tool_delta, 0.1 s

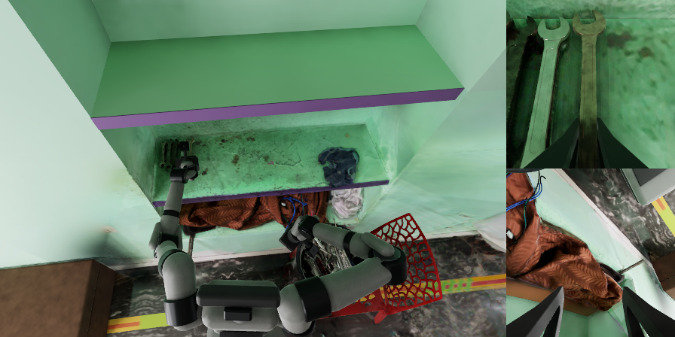R 147 1134 379, -20 97 16, -61 0 -79, 49. L -302 1105 765, -8 62 78, 100 0 10, 14. Camera 1121, 0 84 54, 100 0 0

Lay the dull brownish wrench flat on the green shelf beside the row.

R500500500500500500501 L497503500499500502486
